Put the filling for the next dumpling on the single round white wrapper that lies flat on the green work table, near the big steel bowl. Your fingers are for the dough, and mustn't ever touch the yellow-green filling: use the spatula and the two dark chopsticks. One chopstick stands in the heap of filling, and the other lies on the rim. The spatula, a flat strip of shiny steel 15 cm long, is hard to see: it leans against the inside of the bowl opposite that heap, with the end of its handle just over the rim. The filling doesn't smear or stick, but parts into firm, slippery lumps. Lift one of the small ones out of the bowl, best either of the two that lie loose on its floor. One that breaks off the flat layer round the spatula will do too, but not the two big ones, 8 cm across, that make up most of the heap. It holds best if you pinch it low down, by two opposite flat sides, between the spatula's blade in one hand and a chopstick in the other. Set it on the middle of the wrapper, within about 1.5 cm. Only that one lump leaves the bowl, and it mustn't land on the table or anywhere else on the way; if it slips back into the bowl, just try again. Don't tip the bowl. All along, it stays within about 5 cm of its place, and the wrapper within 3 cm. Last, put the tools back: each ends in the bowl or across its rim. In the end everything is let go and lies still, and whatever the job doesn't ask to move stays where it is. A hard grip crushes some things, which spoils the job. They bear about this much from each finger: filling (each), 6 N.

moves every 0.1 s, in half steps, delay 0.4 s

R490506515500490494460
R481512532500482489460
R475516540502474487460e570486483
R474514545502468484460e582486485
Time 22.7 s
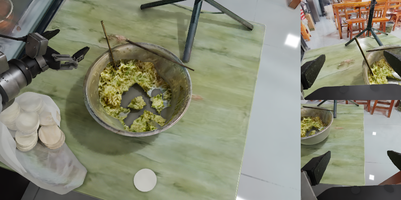C562 R547654271516557581598500481101e473617144 L453657383554529579583500444100e364647246

R474522536499466482460
R477518536500466483470
R479516533500466483486
R482514534502468482500
R482514531500468483500
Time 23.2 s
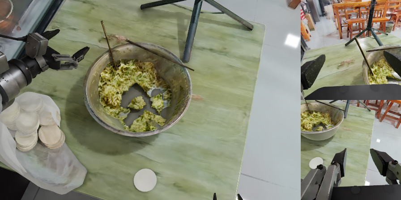C562 R542656279506555584599488502039e486616142 L453657383554529579583500444100e364647246

R482514531500466483500
R485512531502466482500
R485512528502468482500
R485512528500468480500
R484512529500466480500
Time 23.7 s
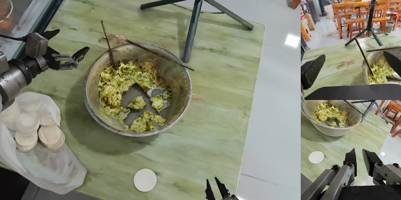C562 R536660288488554583591472531018e504616145 L453657383554529579583500444100e364647246

R484510529502466482500
R487512529500468483500
R488512528500468483500
R487510529502466482500
R487512529500466480500
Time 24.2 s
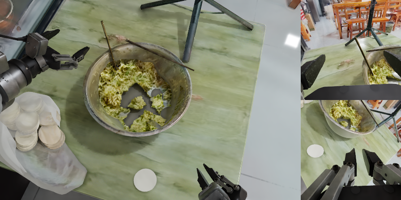C562 R531662295474556579573458554018e521615151 L453657383554529579583500444100e364647246

R487512529500468480500
R485510531502468482500
R484510529502466482500
R487510532502466482500
R485510534502468482500
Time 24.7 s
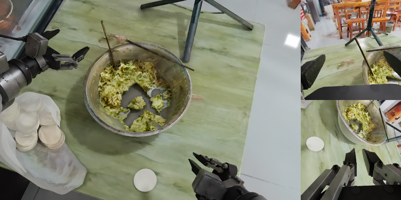C562 R527665301461561569545447572018e537613162 L453657383554529579583500444100e364647246

R485510536502468482500
R482510536502466482500
R482512539503468480500
R481512541503468480500
R478514538502470484500
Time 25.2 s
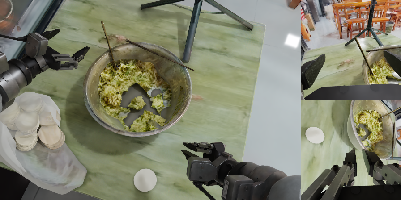C562 R522669309452569555508441581018e548616180 L453657383554529579583500444100e364647246

R482512534502478487500
R488510525500484492500e522486543
R490508518500488494500e526476530
R497510514500490494500
R494510511500492494500
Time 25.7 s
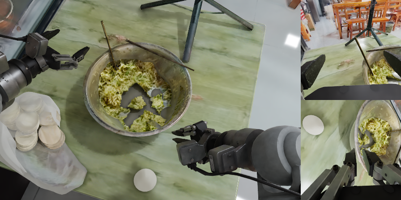C562 R517673317450575543477441578018e550622197 L453657383554529579583500444100e364647246

R497504508
R497504506501496499500e515480507
R496508507e518478507
R497510506499498496500
R496508507500496497500
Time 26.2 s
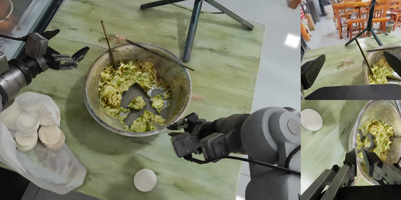C562 R514675321450578537466443574018e553620205 L453657383554529579583500444100e364647246

R496502504
hold
hold
hold
L501504504499502499500e504502502
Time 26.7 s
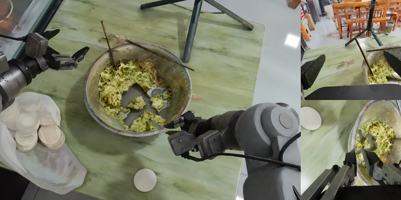C562 R513677323450579536463443573018e555618207 L453657383554529579583500444100e364647246

L508514514497504494500e514506509
L512528530495506489500e529512519
L516540540492512483500e543516528
L516542546489514477500e553518535
L514540550489514471500e561518541
L519532546491514467500e567516544
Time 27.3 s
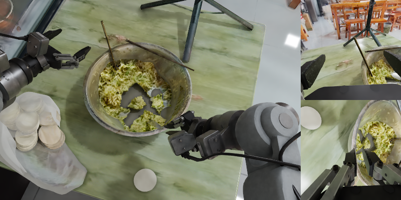C562 R513677323450579536462443573018e555619207 L455659384557528577581497441100e366648248

L519526537492514466500e567512544
L521514527494514464500e564508544
L519506520494514464500e560504542
L518500513495512469500e552502537
L511498509499508476500e539500526
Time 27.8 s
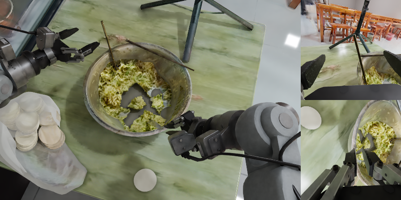C562 R513677323450579536462443573018e555619207 L462666393574516565567474430100e380652257

L507498504500504486500e524500516
L501502504497500494500e511500506
hold
hold
hold
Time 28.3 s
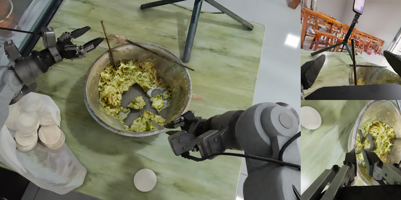C562 R513677323450579536462443573018e555619207 L467666396583497555549457424100e392653265

hold
R494512508 L513498507500500500460
R491520514 L521498513501500499460
R488518511499502501500 L521498510501500499460e478498518
R494514508 L518500507500500500460e464498518
R493512507e505494509 L517506503501502504466
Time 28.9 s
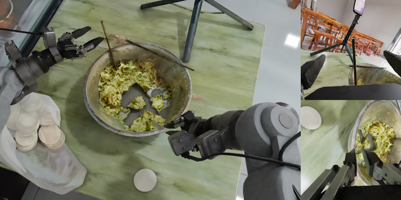C562 R513677323451579536462443573018e555619208 L467666397583496555548455425096e393653266

R493514504e507492507 L517506503500502503478
R496514501 L514502506500502500491e473496518
R497512503 L511500506e461496520
R494510506 L513506502
R493510504 L513504502
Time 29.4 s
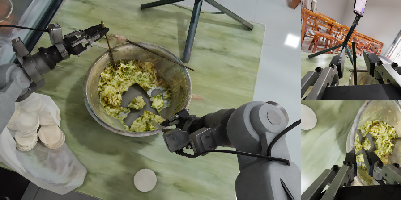C562 R510681326450579537463443573018e554620210 L471665399583495556548455425030e390653270

R496506501 L506500503e480496511
Re506492503 Le479498507
Re507492502 L502506496
L502504496
L500504497
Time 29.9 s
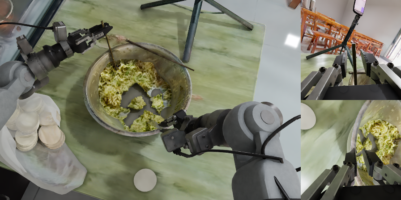C562 R509684327451579536463443573018e553621211 L474665401583495555548455425025e386652274

hold
hold
hold
R503500500500500500483 L500502500500500500475
R501500501500500500483 L499500501500500500475
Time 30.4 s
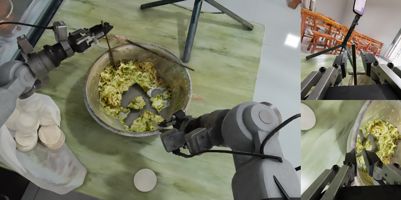C562 R509684327451579536463443573017e554620211 L474665401583495555547455424025e384652274

R500498500500500500491 L499500501500500500485
L500500500500500500495
L500500500500500500495
L500498500500500500495
R499492493 L496478510
R500482486 L493456518
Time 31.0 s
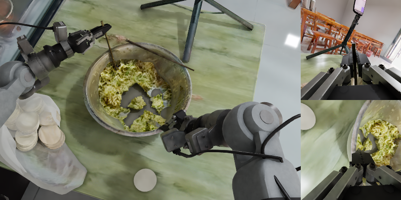C562 R509684327450579536463443573001e554620211 L474666401583495555548455424006e384652275

R499476482499500499500 L490432524503502500495
R496474482497500497500 L491422525506504500495e455488534
R493474481 L490424524507504499495e451484538
R492470486496500496500 L509432497511510500495
R490468490493500493500 L522432479514514500495
R486466494495498491500 L522434474514516500495
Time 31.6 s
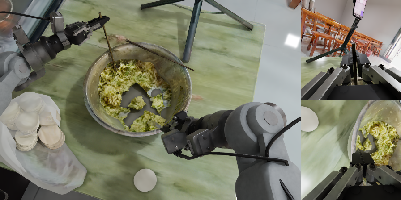C562 R509680324451580536463444574001e556618210 L472657404584495554547455424006e382651277

R483478511496500493500e512484530 L526456461514514500495
R478488524494500494500e509488544 L535478444513514499495e479496498
R480494528494498494500 L543494432511516500495e480498494
R487496521 L528500454507510502495
R490502521496500496500 L526500455508510500495
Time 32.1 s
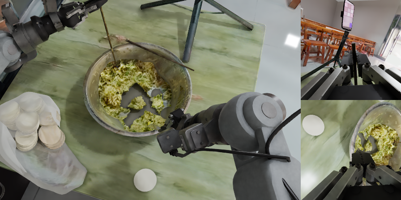C562 R508674321456584532461450577001e557615211 L475641402589490545539464415006e374648283

R490506524493502493500e505486548 L531502443513512499495
R481502532495500491500e506480555 L538508433513514499495
R492502521497500494500 L526506455506510500495e489498500
R490504521496500496500 L521516461506510500495e489496505
R491508522494502494500e500484544 L519526459510510499495
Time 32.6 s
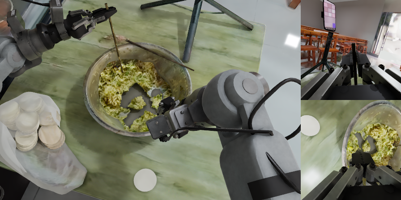C562 R504673327460587528458456580001e558614221 L482639389593487534530473409006e372648282

R485502525496500496500e505476543 L519530465506508500495
R494502520496500496500 L513530476504506502495
R495504518 L507528482506506500495
R493506515497500497500 L506528486
R497504508e509472521 L506516492500502500495
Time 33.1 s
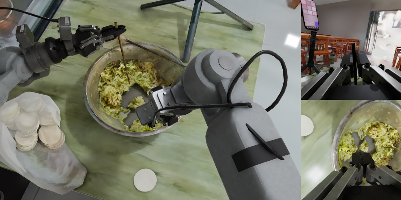C562 R501674332464590524457461581001e558611231 L488642378596484525521480404006e370648281

R496502510e514466517 L506512494e494496511
R504504507 L503514497e494496511
R498504507499500499500 L503516497
R496502507 L501514499
R497500508e505478517 L503512497
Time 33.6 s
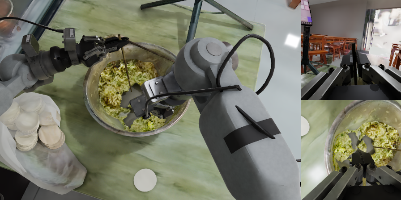C562 R499674336467592522456464582001e558608238 L490649373597483520517483403006e371648282

R498502507499500499500e508474517 L503512497
R503502506 L504508496
R501502504 L504504499e498496510
Le498496510
hold
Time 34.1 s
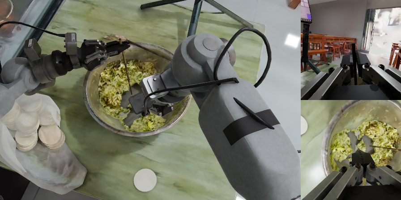C562 R498675338467592521455465582001e559604240 L490653373597484520517483403006e371648283

hold
hold
Le524508488
Le549518473
L498496504e562520466
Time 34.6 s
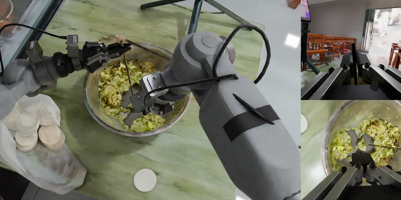C562 R499675338468592521455466583001e560602242 L491654372597484520517483403006e371648283

L496498504e567518466
L496500504e576516466
L497504500e529506487
L497506500e534506487
L500514492501504504495e513502496
Le533506488
